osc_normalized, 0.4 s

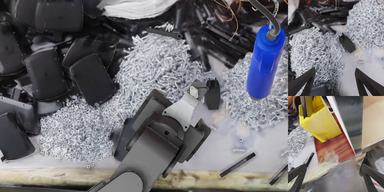R 441 -238 65, 77 0 -63, -33 -86 -39, 99. L 578 66 70, 58 -21 -79, -56 -81 -20, 70. Camera 306 11 1139, 27 11 -96, 3 -99 -10

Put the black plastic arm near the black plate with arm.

[0.000, 0.000, 0.000, 0.000, 0.000, 0.000, -0.98, 0.275, 0.099, -0.018, -0.051, -0.051, 0.185, -0.78]
